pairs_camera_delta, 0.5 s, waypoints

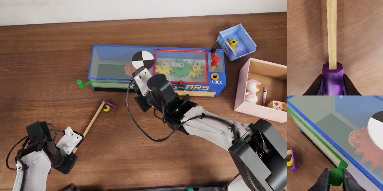R -21 -28 831, -55 -34 76, 74 -63 25, 16. L -265 227 838, 5 31 95, 89 41 -18, 20. Camera 885, -1 -37 -93

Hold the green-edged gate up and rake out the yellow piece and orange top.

R: position x=+0 y=+0 z=+0 grip=-5 | L: position x=+8 y=-14 z=-2 rotation rx=+1.7 ry=-0.7 rz=-2.3 grip=-12
